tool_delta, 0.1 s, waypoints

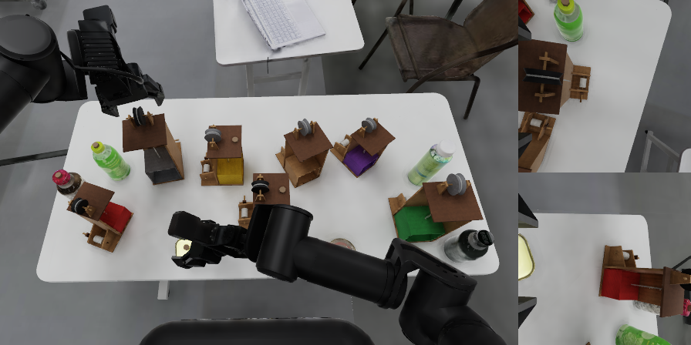R -197 775 186, -75 64 14, 19 0 98, 67. L -277 587 444, -8 97 22, 95 1 31, 85. Camera 875, -2 90 43, 100 2 0

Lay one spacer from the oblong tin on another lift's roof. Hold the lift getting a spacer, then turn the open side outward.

R500500500500500500501 L502493506498500507499
